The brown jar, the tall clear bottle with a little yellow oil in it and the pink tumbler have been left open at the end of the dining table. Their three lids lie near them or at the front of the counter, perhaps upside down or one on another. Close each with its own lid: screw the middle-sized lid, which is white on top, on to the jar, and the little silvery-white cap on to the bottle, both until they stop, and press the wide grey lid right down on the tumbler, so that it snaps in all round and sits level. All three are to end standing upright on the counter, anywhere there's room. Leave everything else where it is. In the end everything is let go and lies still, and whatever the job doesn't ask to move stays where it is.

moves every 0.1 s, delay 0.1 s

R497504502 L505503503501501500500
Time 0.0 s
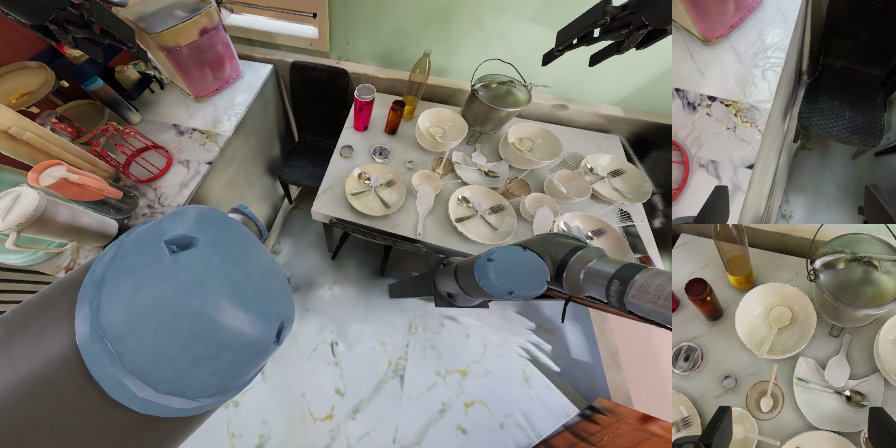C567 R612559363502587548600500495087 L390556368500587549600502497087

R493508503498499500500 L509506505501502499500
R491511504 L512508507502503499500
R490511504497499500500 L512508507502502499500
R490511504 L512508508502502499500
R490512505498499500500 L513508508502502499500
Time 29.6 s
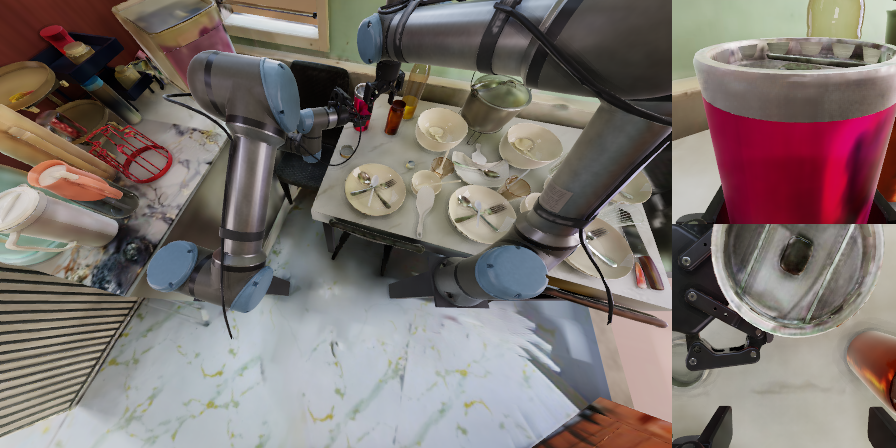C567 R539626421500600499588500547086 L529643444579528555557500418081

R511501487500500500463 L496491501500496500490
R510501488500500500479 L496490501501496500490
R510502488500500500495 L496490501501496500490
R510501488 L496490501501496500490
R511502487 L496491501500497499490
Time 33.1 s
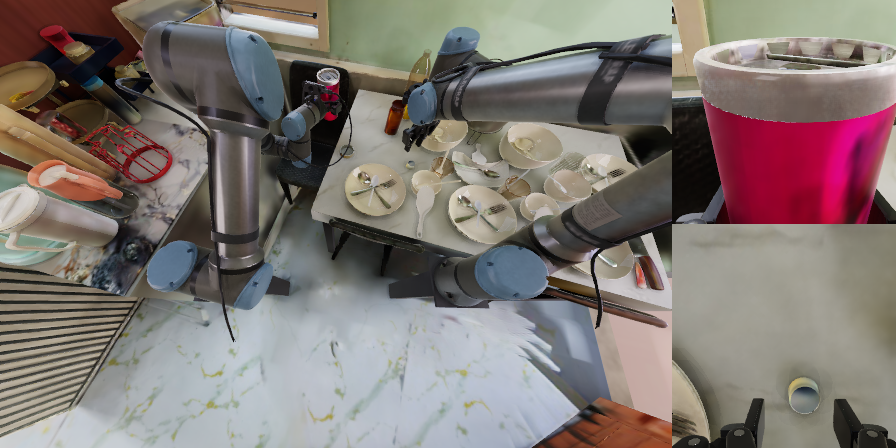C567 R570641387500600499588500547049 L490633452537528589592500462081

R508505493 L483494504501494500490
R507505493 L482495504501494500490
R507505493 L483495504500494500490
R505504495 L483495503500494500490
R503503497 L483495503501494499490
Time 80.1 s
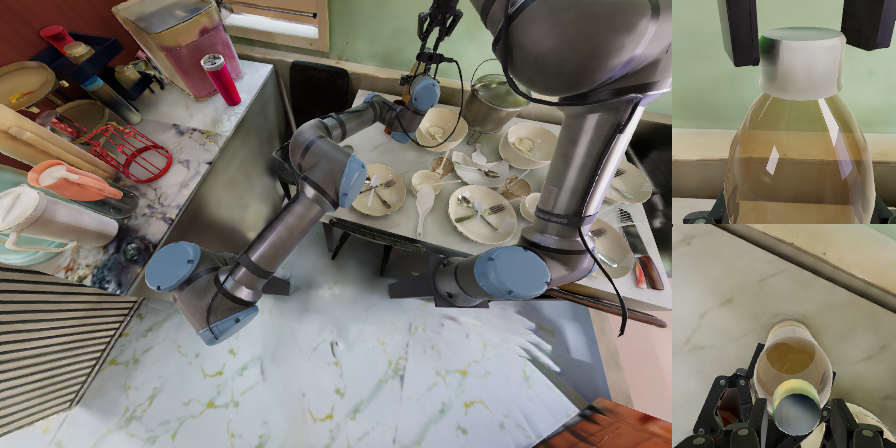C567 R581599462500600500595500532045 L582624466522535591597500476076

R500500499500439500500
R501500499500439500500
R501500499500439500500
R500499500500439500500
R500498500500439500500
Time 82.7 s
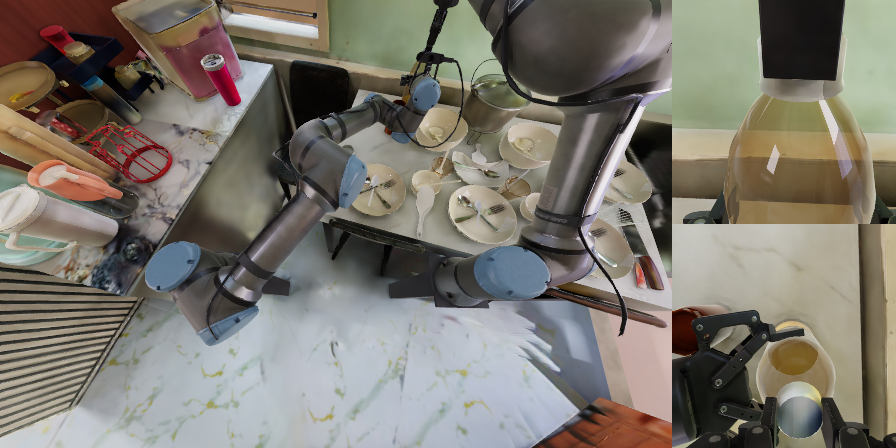C567 R581600462500600500547500588032 L582624466522536591597500476076

R501503500500533500490
R500504500500533500490
R500500500500500500490
R500500500500500500490
R500500500500496500490
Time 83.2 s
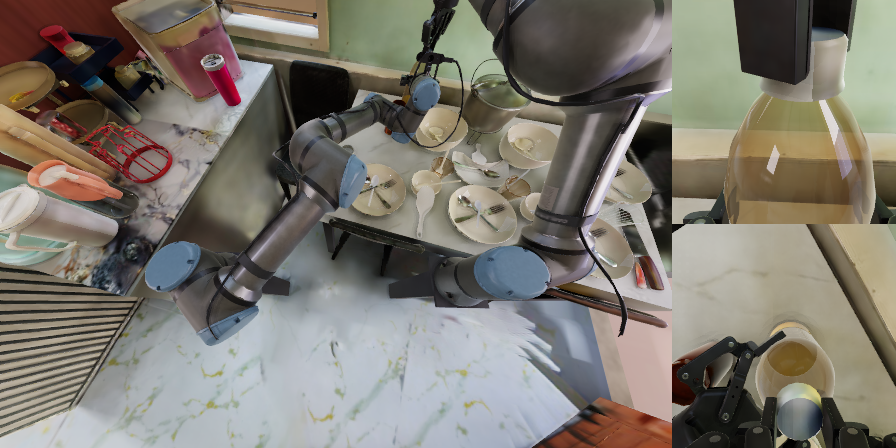C567 R581600462500600500567500574032 L582624466522535591597500476076

R500501500500509500490
hold
hold
R500500500500500500517
R500500500500500500517
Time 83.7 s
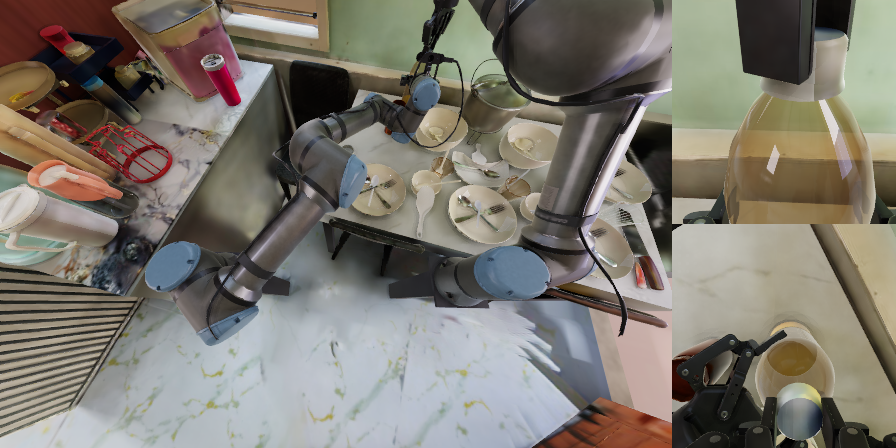C567 R581600462500600501572500569032 L582624466522536591597500476076

R500500500500500500517
R500500500500500500508
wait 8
R500498500
R500492500
R500487500
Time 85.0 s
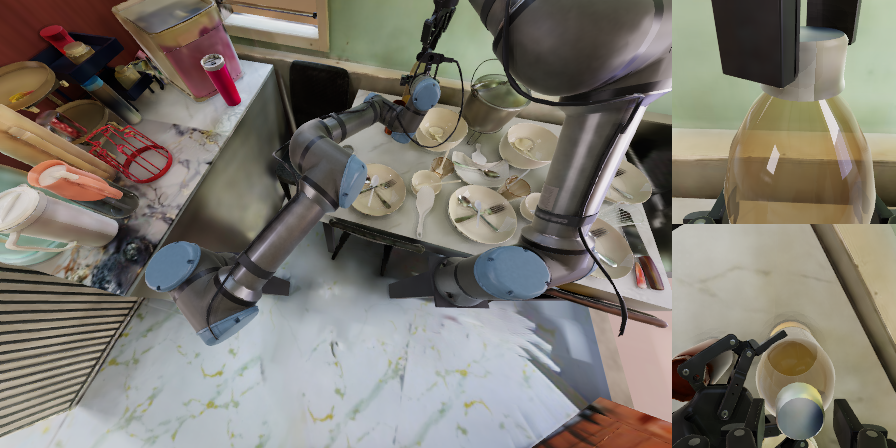C567 R581599462500600501572500569048 L582624466522536591597500476076

R500487500
R499489498499500501500 L500499500
R498488496498500502500 L500498500
R498486495497500503500 L500497500
R499486495497500502500 L500496500
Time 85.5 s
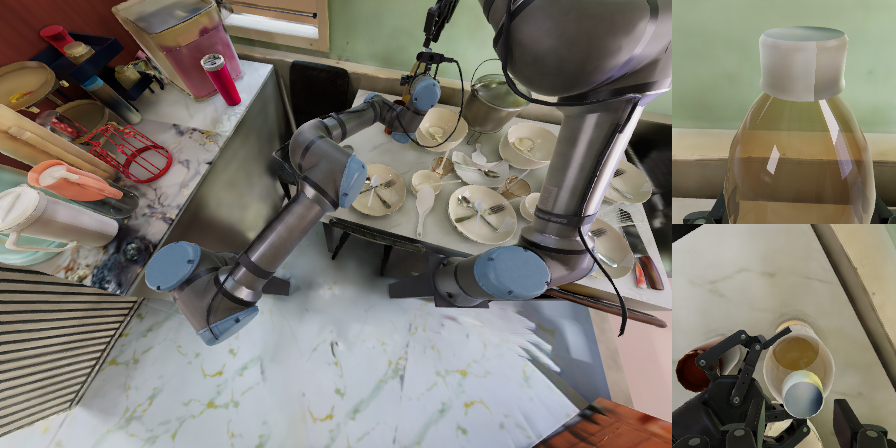C567 R580592460498600499572502569048 L582624466522536591597500476076

R499487496497499502500 L500496500
R497490493496499503500 L497495500
R495492490496499504500 L493493500
R495493487495500505500 L491492500
R495492487495500504500 L490491500
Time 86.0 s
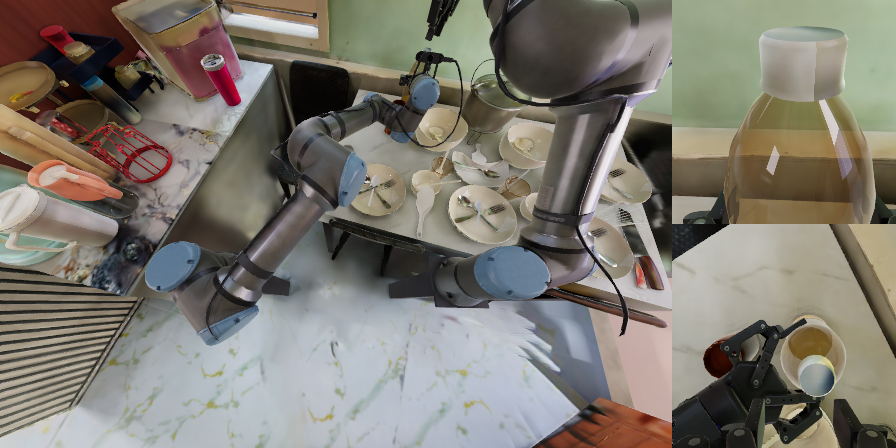C567 R579587456493599493571510569048 L580623466522536591597500476076

R495490487495500505500 L491490500
R494493487495500504500 L491490500
R496496491497500503500 L494491501
R496498491497500503531 L491492500
R495500490496499503531 L487493500
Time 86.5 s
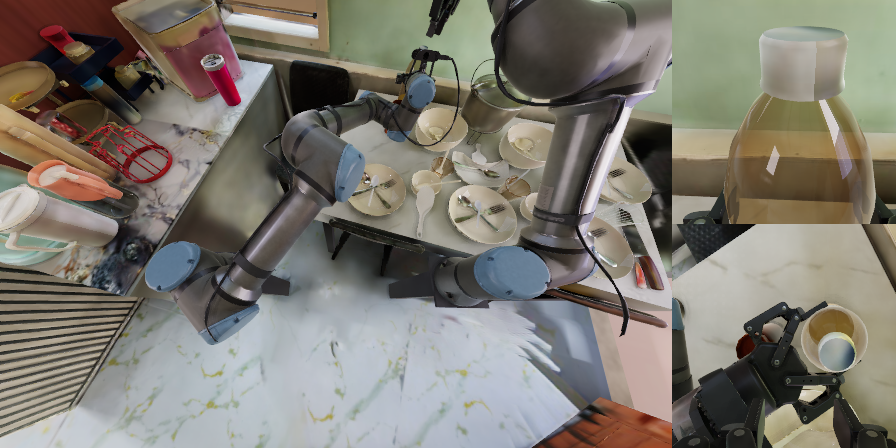C567 R576584451487598486571519568050 L577622466522536591597500476076

R493497486496499504529 L483493499
R493496487496499504516 L484492500
R493499486495500505500 L484492500
R493497486495500505500 L483492500
R493499486495500504500 L483493500
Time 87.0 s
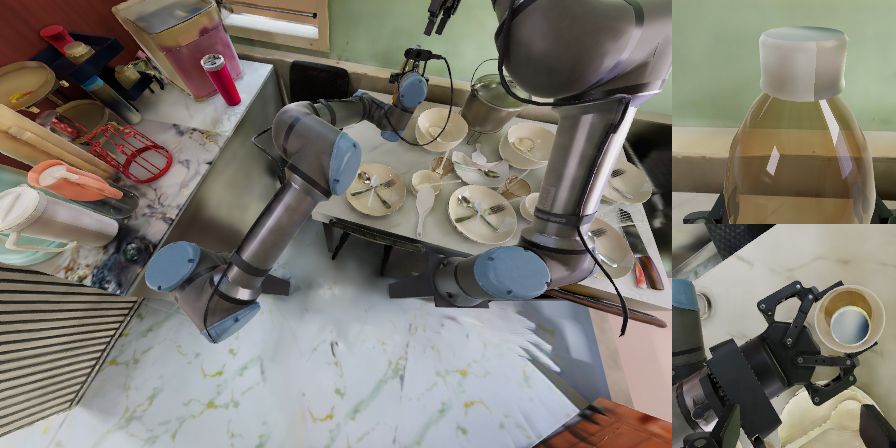C567 R573583445480596479568529567079 L569621466522536591597500476076

R495498489497499503500 L487493500
R494498489497499503500 L487493500
R493500489497500504500 L486493499
R491500487496500504500 L483493499
R491500487496500504500 L484493499
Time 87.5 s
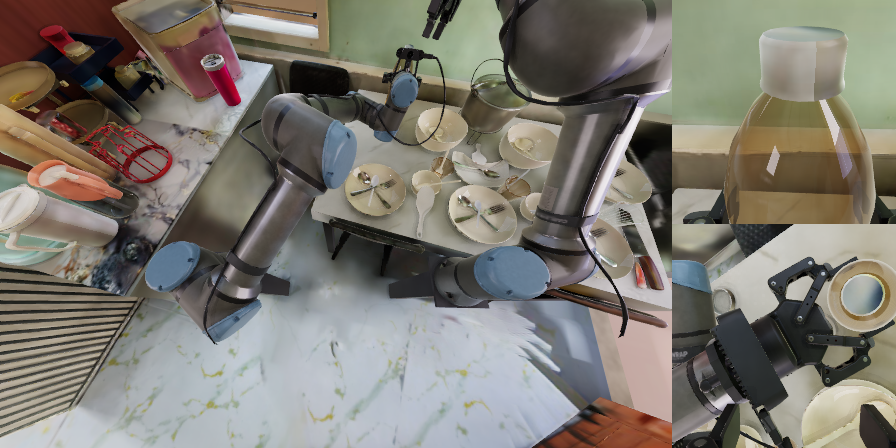C567 R570583440475593474566537565079 L563621465522536591597500476076

R492500487496499504500 L483493499
R491500487495499504500 L483493499
R491500487496499504500 L483493500
R492500487496500504500 L484493500
R491502488496500504500 L484493499500499499490
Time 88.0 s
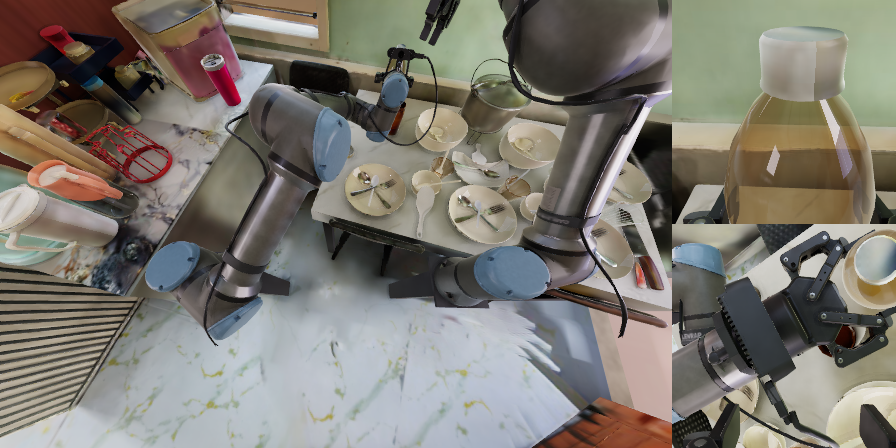C567 R566583434469589467563545563079 L555620465522536591597500476076

R491501489496500504500 L484493499
R491502488496500504500 L484493499
R490502487496499504500 L484493499
R490501488496499504500 L484493499
R490501488496499504500 L483492499
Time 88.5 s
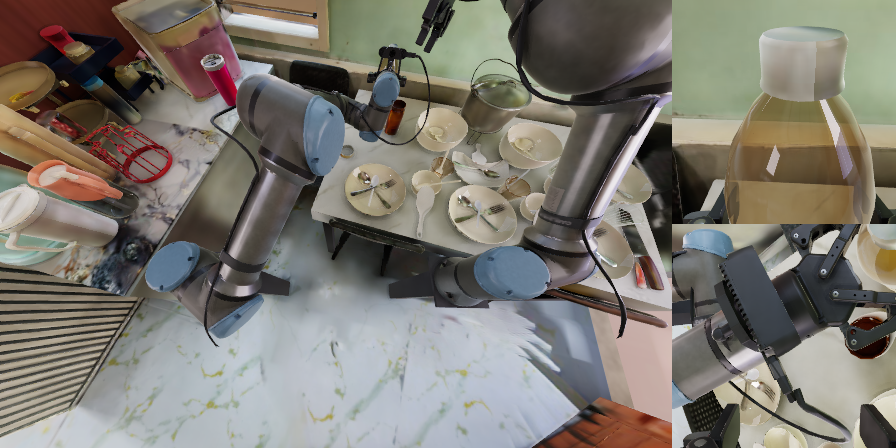C567 R562584429464585461560553561079 L548619464521537590597500477076

R490502488495500504500 L483493499
R490502488496500504500 L484493499
R491502489496500504500 L485493499
R491503490496499504500 L484493499
R490502491496499504500 L483493499
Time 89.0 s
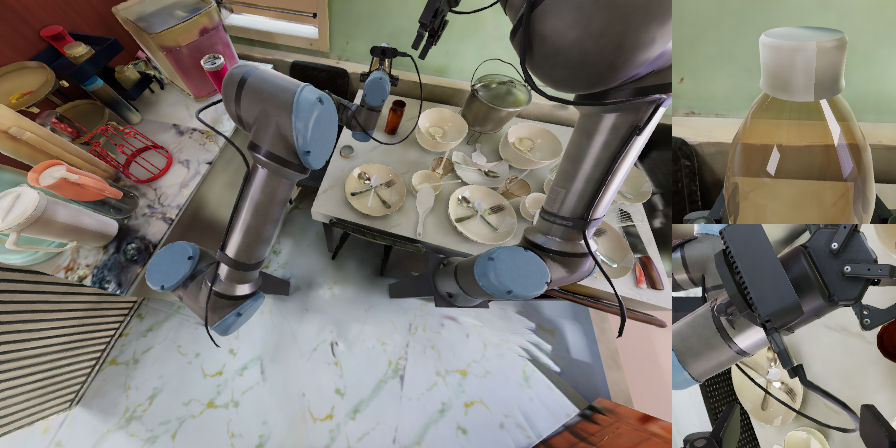C567 R558585424459580456556560557079 L541618463521537590597500477076

R490503490496499504500 L483493499
R490504490495500504500 L484492499501499500490
R490502490496500504500 L484492498
R490502490496500504500 L484493499
R491504490496499504500 L484493499
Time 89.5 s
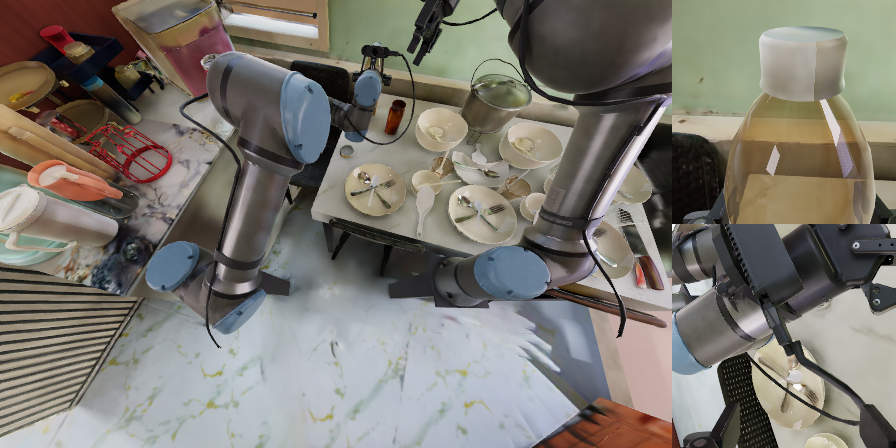C567 R553586419454574450552567553079 L533617462521537591598500478076

R491502491496499504500 L484493499
R491502492496499504500 L484492498
R491504492495500504500 L483493498
R491504492495500504500 L484493498
R491505492495500504500 L483493498
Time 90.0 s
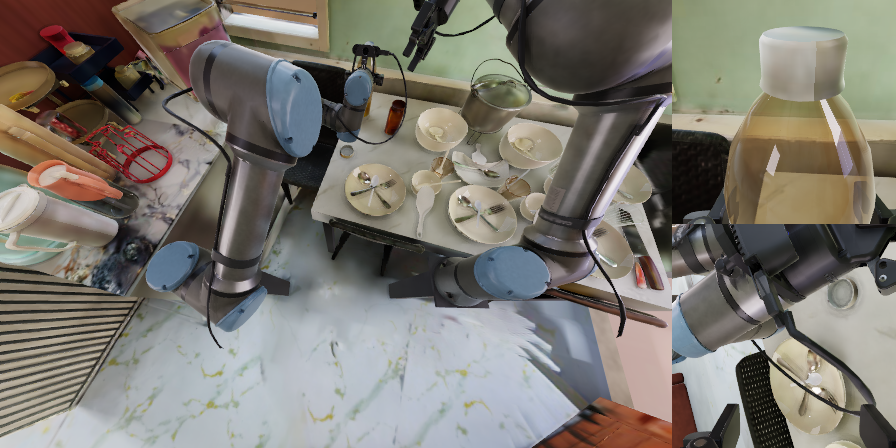C567 R550587416450567445547574548079 L526617462521537591598500478076

R491504493496499504500 L484492499
R492505493496499504500 L483492499
R492504493496499503500 L485493499
R492505493495500503500 L484493498
R492504493495500504500 L484493498501499499490
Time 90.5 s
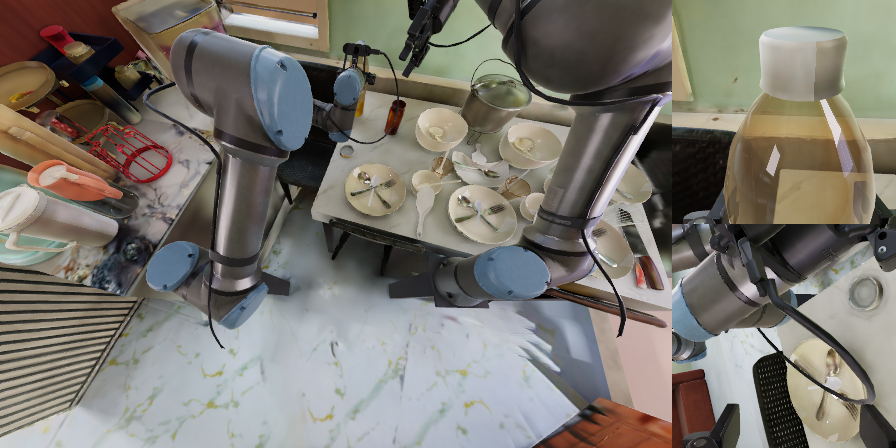C567 R546588412447561441542579544079 L519616461521537591598500478076

R492504493495500504500 L483492498
R492504493496499504500 L484492498
R492504494496499504500 L484492498
R493505494495499504500 L484493498
R493504494495500504500 L484493498
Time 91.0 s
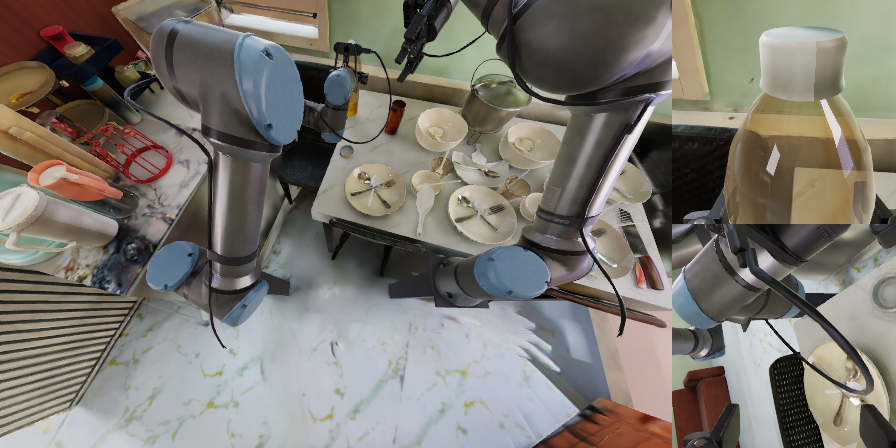C567 R543589409443553437536585539079 L512614460520537591598499479076

R493504494495500504500 L484493498
R493503494496500504500 L484492498
R493503494496499504500 L484492498
R493504495496499504500 L484492498501499500490
R493504495495499504500 L484493498
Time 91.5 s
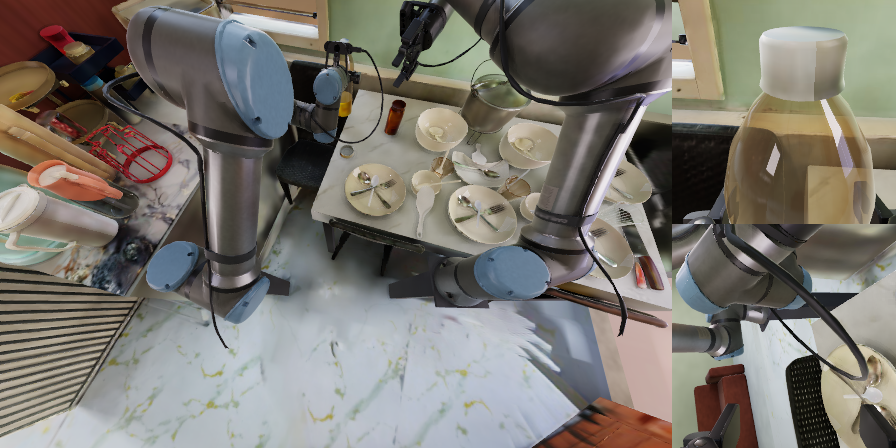C567 R540590407441545433530589533079 L504613459520537591598499479076

R493503495496500504500 L484493498
R493503495496500504500 L483493498
R493503494496500504500 L484492497
R494502495496499504500 L484492497
R494503495496499504500 L485492498
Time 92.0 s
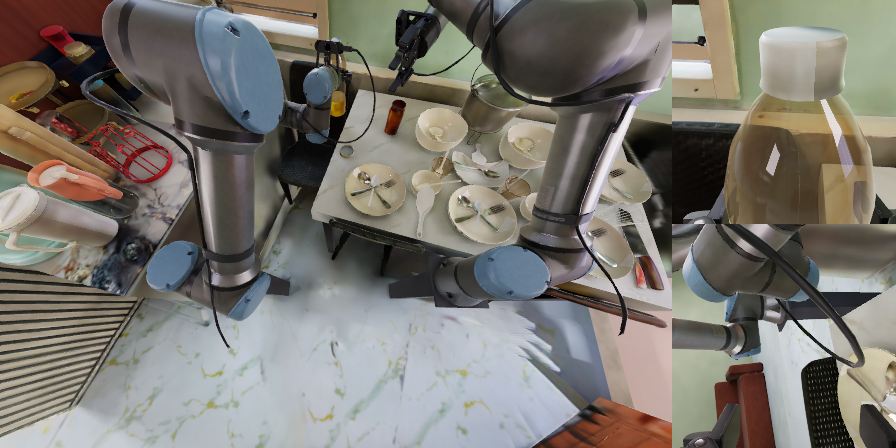C567 R537591404438537430524593527079 L497611457519537591598500480076

R494504496496499503500 L484493498
R494503495496500503500 L484493498
R494503495496500503500 L484492497
R495503495495500504500 L484492497501499500490
R494503495495499504500 L484492497
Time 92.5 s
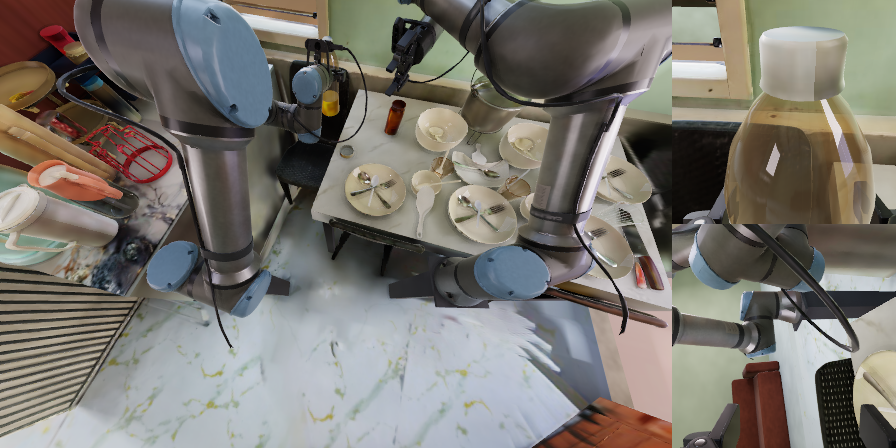C567 R534592402437529428519596521079 L490610456519537591598500480076

R494503496496500504500 L484492498
R494503496497500504500 L484492498
R496503497497500503500 L484492497
R497502497497499502500 L484493497
R497502498 L484492497
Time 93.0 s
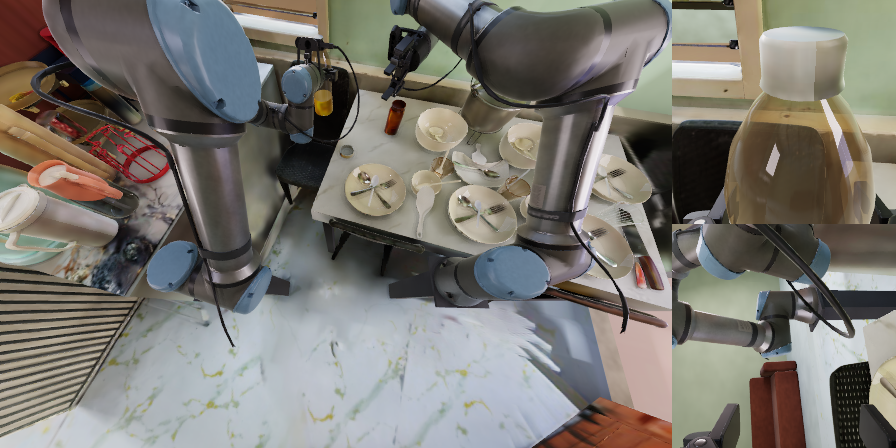C567 R533592400436521426514598516079 L483608455518537591598500480076

R497502498 L484492498
R498502499499500501500 L484492497501499500490
R498501498498500502500 L484492497
R498501498 L484493497
R498502499 L485492498
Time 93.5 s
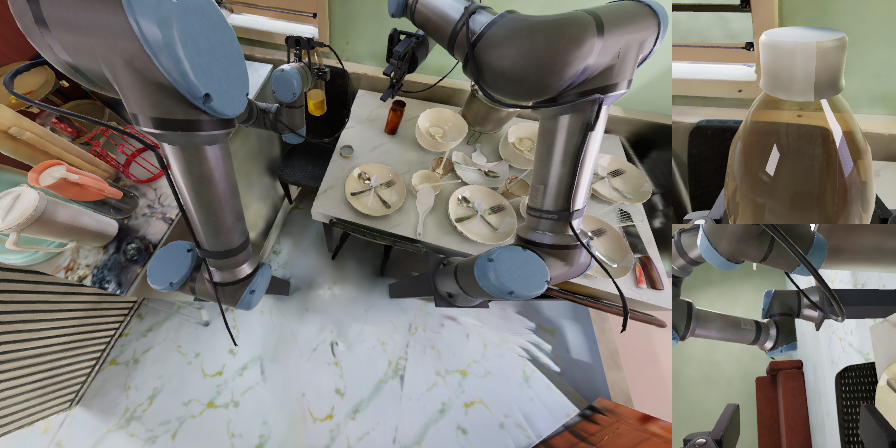C567 R532593399436518425512598514079 L476607453517536591598500481076

R498502499 L485493497
L485492497
L484492497501499499490
L484492497
L484492497
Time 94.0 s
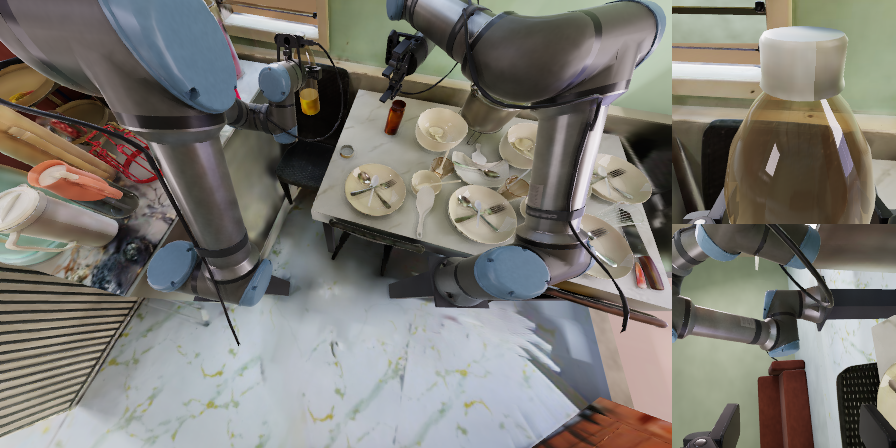C567 R531593399436518425512598514079 L469605452517536592598499482076

L484492497
L484492497
L484493497
L484493497
L485492497501499500490
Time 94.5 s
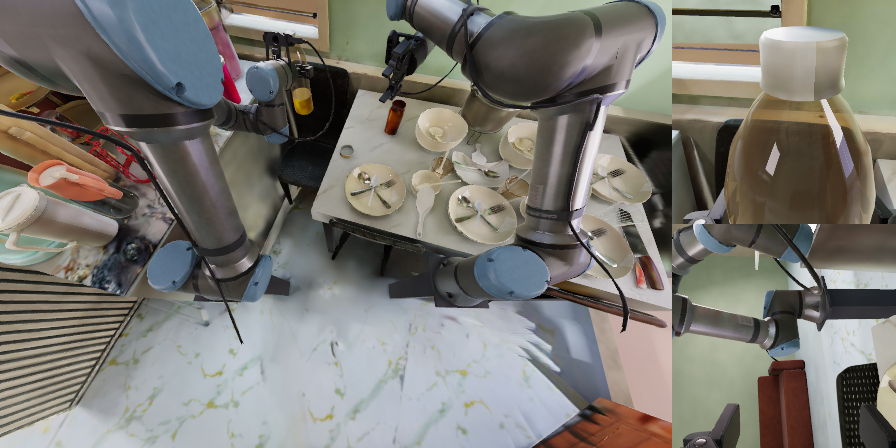C567 R531593399436518425512598514079 L462604451517536592598499482076

L484492496
L484492496
L484492497
L485492497
L484493497
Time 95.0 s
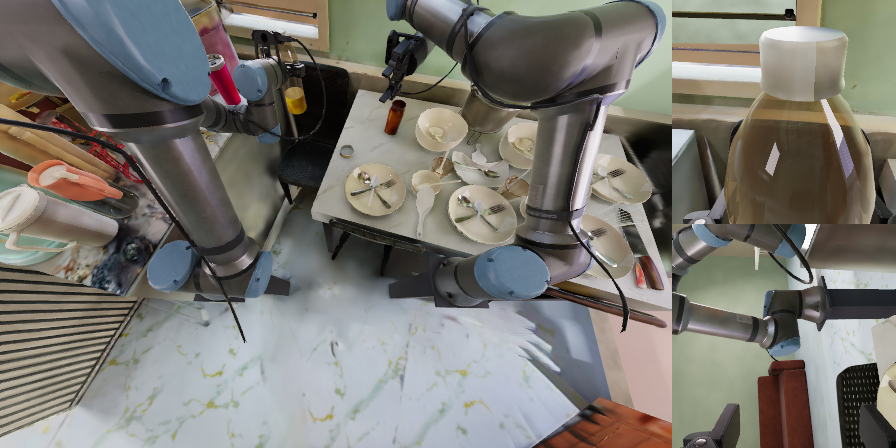C567 R531593399436518425512598514079 L455602449516536592599499483076

L484493496501499500490
L485493497
L485492497
L484493497
L484492496
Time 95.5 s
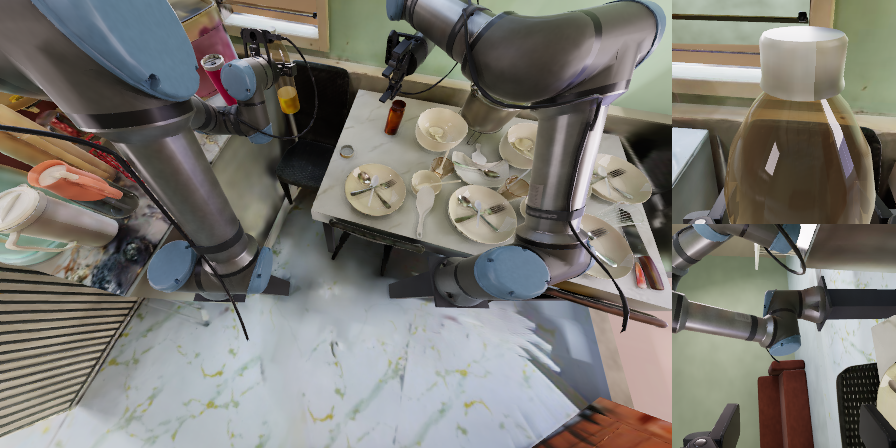C567 R531593399436518425512598514079 L448600448515536592599499484076

L484493496501499500490
L484493496
L484494497
L485493497
L485493497
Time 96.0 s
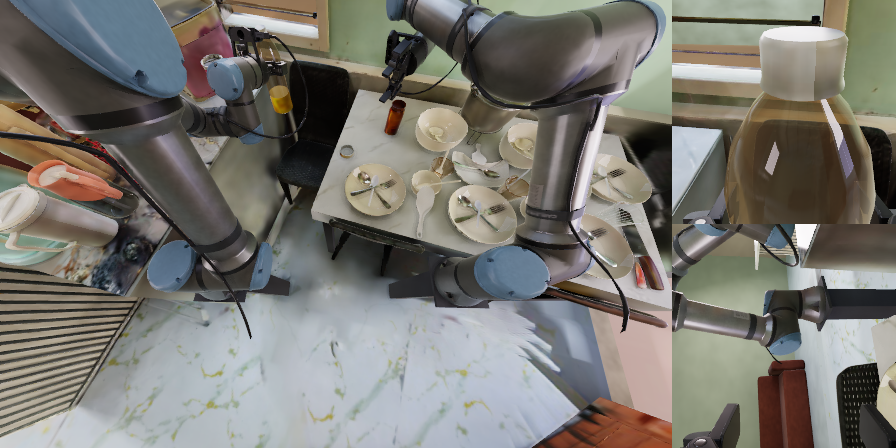C567 R531593399436518425512598514079 L440598446515536592599499485076

L485493496501499500490
L484494496
L484494497
L483493497
L484493497
